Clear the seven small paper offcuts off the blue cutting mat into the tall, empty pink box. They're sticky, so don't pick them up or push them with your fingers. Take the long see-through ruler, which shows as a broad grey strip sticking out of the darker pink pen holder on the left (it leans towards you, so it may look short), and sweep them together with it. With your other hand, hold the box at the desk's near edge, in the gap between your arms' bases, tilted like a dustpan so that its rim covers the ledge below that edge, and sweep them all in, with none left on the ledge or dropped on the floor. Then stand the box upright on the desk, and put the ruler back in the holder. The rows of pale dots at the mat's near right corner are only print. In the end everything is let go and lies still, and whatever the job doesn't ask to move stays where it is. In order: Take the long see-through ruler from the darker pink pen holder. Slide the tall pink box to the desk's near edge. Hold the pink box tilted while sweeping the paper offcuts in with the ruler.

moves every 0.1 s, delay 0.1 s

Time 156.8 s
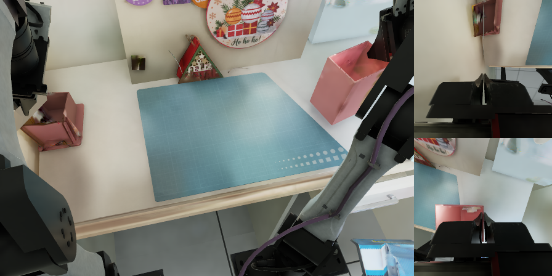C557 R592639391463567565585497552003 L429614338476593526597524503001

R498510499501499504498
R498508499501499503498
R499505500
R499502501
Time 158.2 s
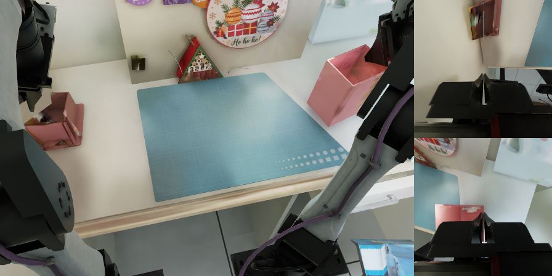C557 R592641391460564565585499553003 L428619343478596519597522503001

R504506500500500498498 L503523510489493499499
R505509500500500497498 L503519508492494500499
R507510500500500496498 L504518507494495500499
R507507500501500496498 L503513502495496500499
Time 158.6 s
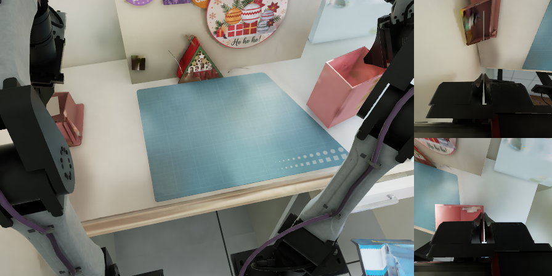C557 R592643391460564565585499553003 L429626349479597509598520505001

R507505501501501496498 L502512503496496501499
R506505501500501497498 L502512505496496501499
R506504501500501497498 L502514506497497501499
R506502501500501497498 L502511505497498501499
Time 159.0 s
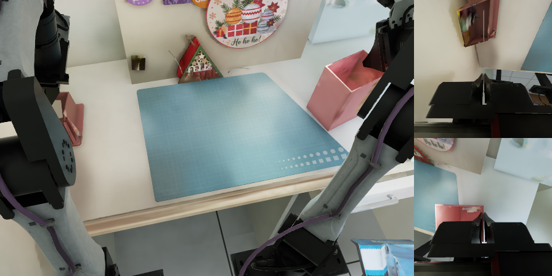C557 R592645391460564565585498553003 L430629350480598506598520506001

R505503501 L501511505498498501499
R505503500 L501512506498497501499
R505503500 L501513508498497501499
R505503500 L501514509498497501499
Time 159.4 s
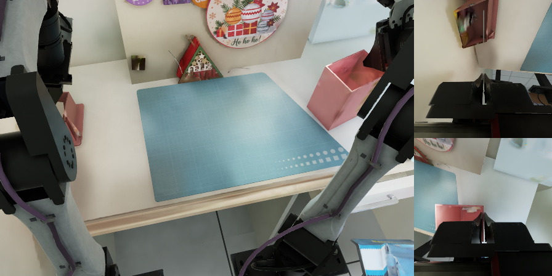C557 R592645391460564566585498553003 L430630351480598504598520507001

R505503500 L501511508
R505503500 L500509506
R505503500 L500507505
R505503500 L500506504
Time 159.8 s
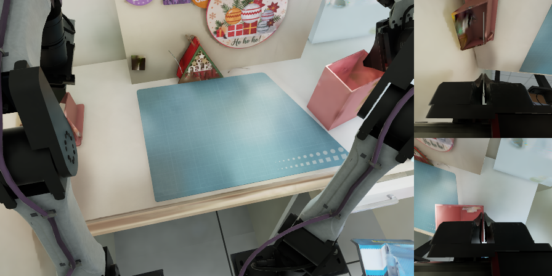C557 R592645391460564566585498553003 L431632352480598503598519507001

R504503500 L500506504
R504503500 L500506504
R503503499 L499506504
R503503499 L499505503
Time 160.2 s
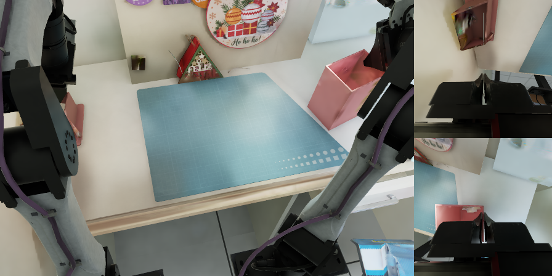C557 R593645391461564566585497553003 L431632352479598503598520508001

R503503499 L499505502
R503503499 L500505501
R503502499 L500505500
R503502499 L500504500
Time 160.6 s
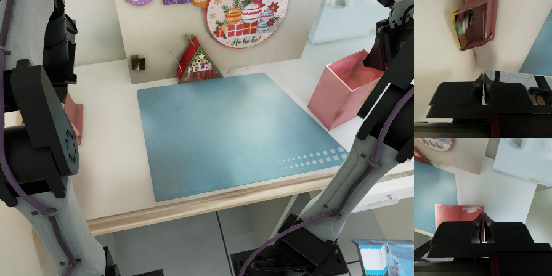C557 R593645392461564566585497553003 L431632352479598503597521508001

R503502499 L499504500
R503503499 L499504500
R503502499499501499514 L500502500
R503501499499501499506 L501500500
R502500499499500499513 L503499499
R497497499500499501506 L504498498
R495495500500499502522 L506498498
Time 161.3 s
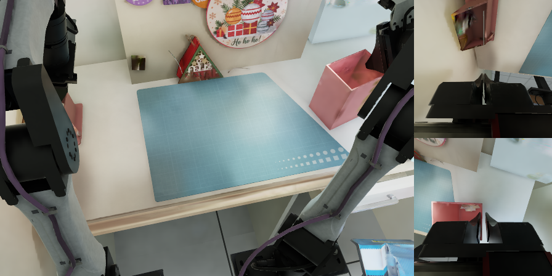C557 R595646391464566566585495552013 L431632353478598502597521509001

R494494500501499503517 L507498498
R493484498501498503511 L508498498
R494475497501498503500 L509499497
R493464493499498503500 L509499496
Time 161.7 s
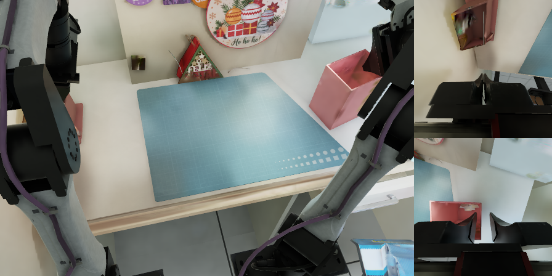C557 R596646391465567566585494552033 L432632353477597502597522509001

R491454490498499502500 L510499495
R487453483493499500500 L510499494
R482459478490499500500 L510499494
R480463475489499500500 L509499493
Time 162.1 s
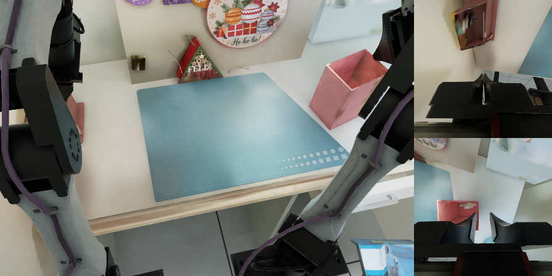C557 R598636390468569565586491551033 L433632353477597503597523509001

R479469475489498500500 L508499493
R477472477489498501500 L508499492
R477474481491497501500 L507499492
R477477484492497501500 L507499492
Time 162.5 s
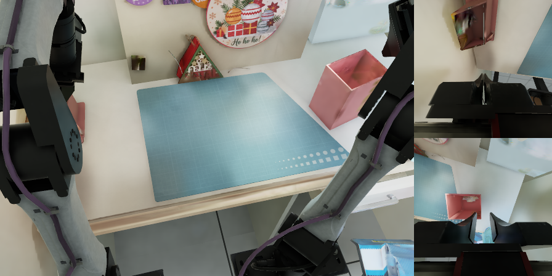C557 R598629385473576559586492550033 L433632353476597503597523510001

R478482485493498502500 L507499492500501497499
R479483486493498502500 L506498493
R480483487494498502500 L505498494
R481481488495498502500 L505498495
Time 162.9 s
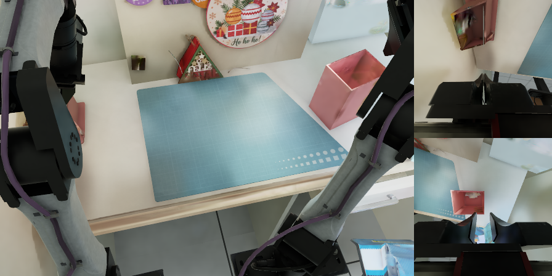C557 R597626382475580555586492551033 L434632353476597504597524509001

R481485490495498503500 L504498495
R481488491496498504500 L504498496
R482491494497498504500 L503499496
R483493495498498505500 L502499497
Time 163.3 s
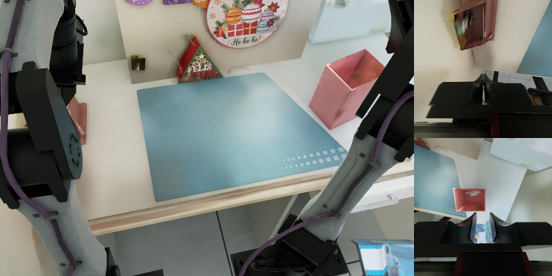C557 R596623381476582553586492551033 L434632352477597504597522509001

R483493496498498505500 L501499497
R483493496498498505500 L500499498
R484493497499498504500 L499499498
R488495497499499504500 L499499498
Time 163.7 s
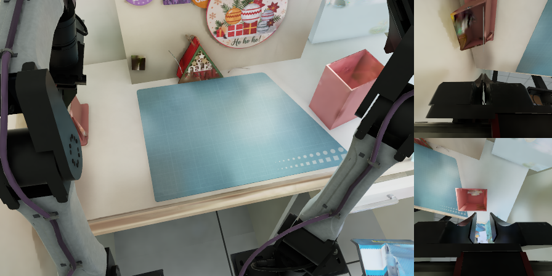C557 R594622380475582552585493552033 L435632352479598504597520509001

R492497497499499504500 L498499499
R495497499 L497499500
R497498500 L497499500
R499501501 L497499501
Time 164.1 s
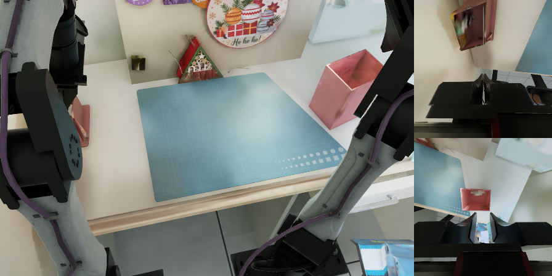C557 R592621379473582550585495553033 L436632351480598503598520509001

L497499501
R501502501 L498499501
L498499501
L498499501
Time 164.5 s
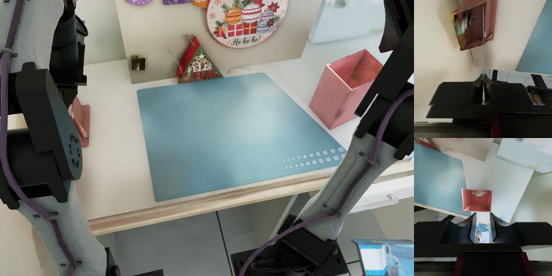C557 R592621380471582550585497553033 L436632351480598503598520509001

L498499501
L498499501
L498499501
L498499501
L498500501
L498499501
L498500501
L498499501
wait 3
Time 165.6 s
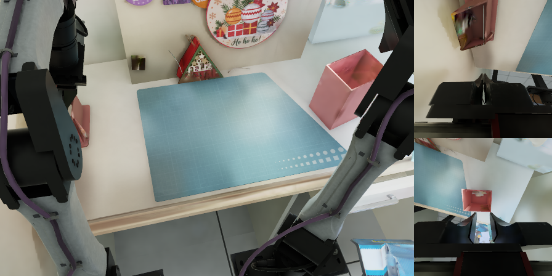C557 R592621380471582550585497553033 L435632351479598503598520509001

L499500501500500501514
L498500502500500501505
L499500502
L500501502
L500501502500500499505
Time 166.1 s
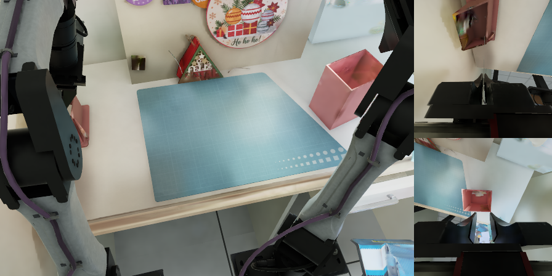C557 R592621380471582550585497553033 L435632351478598502597522509003

L500501502500500499505
L500501502500500499505
L500502502
L500503501
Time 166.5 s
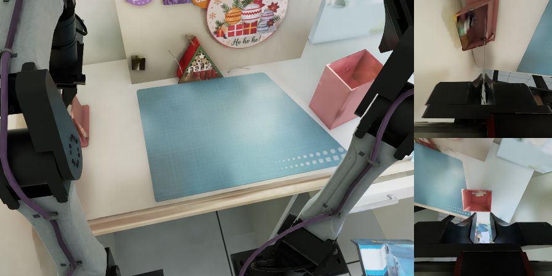C557 R592621380471582550585497553033 L435632352478597503597522509005

L501503501
L501503500
L501503500
L501503500500500499513
L501502500500500499513
L501502500500501499508
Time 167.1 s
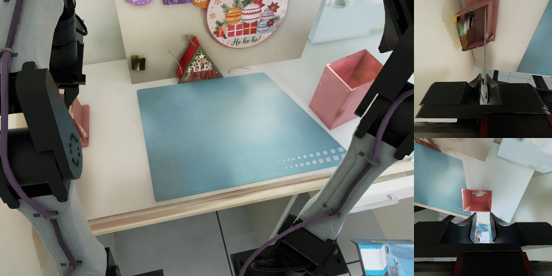C557 R591622380471582550585497553033 L435632352478598503597522509015

L501502500
L501502500
L501502500
L501501500500500500515
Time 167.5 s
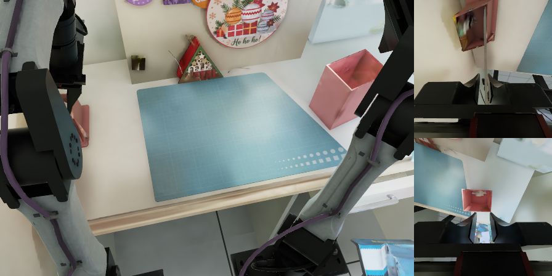C557 R591622380471582550585498553033 L435632352479598503597521508019

L501501500500500500515
L501495506504501501518
L501489511508501501509
L503480518514503502512
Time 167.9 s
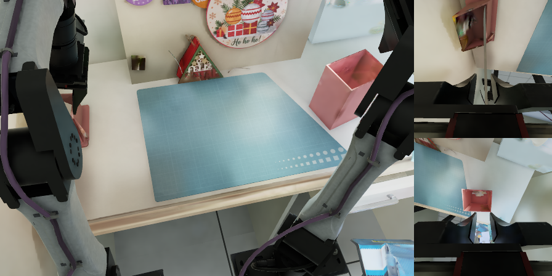C557 R591622380471582550585498553033 L435632352479598503597521508039

L505470526520504503507
L511459526524503503507
L517448524527502503500
L525441513527499502500
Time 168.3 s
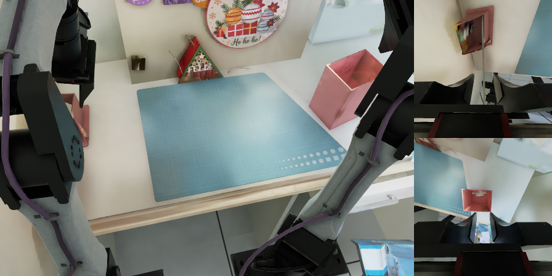C557 R591622380471582550585498553033 L437629355478597511598521506050

L530439504525496501500
L534440495523494499500
L535441490521492499500
L523456487515492499500
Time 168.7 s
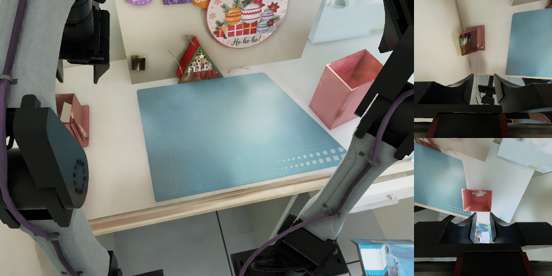C557 R591622380471582550585498553033 L447615357479593531598519509051

L510470489510492500500
L498482492507492501500
L495485495506493502500
L495485497506495502500
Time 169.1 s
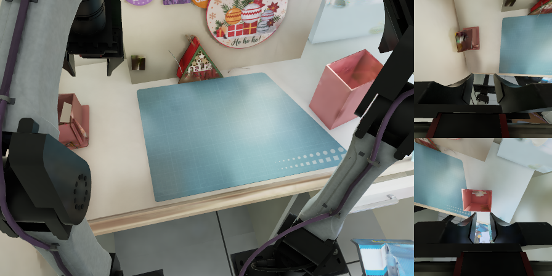C557 R591622380471582550585498553033 L453609355481591536598516512051

L494485497506495503500
L495485498506496502500
L497487498505498502500
L498491499503499501500
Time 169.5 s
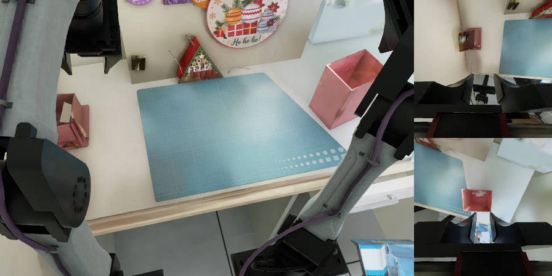C557 R591622380471582550585498553033 L452607354478590538597517516051

L499497500
hold
L500503501
L501503501
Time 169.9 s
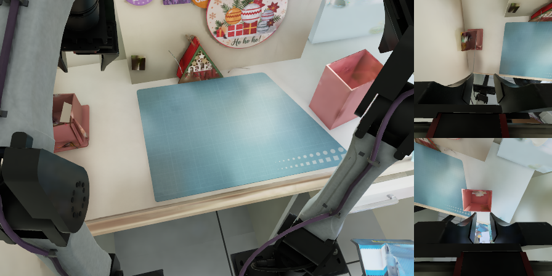C557 R591622380471582550585498553033 L452604353477589539597518517051

L501503501
L501503501
L500503501
L500503501
L500503501
L501503501
L501503501
L501503501
L500503501
L500503501
L500503501
L501503501
L501503501
L501503501
L500502501
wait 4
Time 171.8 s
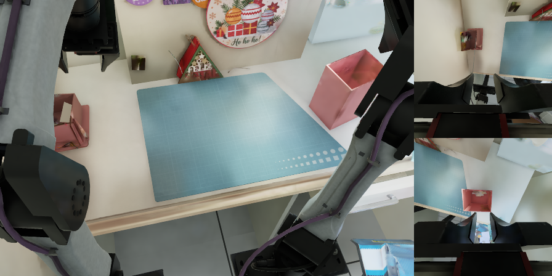C557 R591622380471582550585498553033 L452605353477589539597518517051

hold
hold
hold
hold
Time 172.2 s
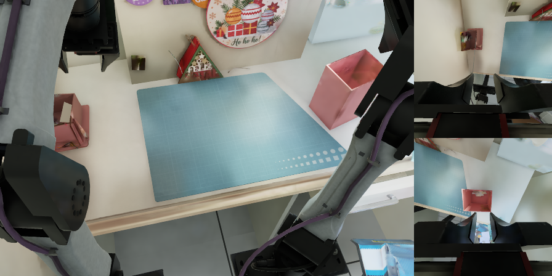C557 R591622380471582550585498553033 L452605353477589539597518517051

done
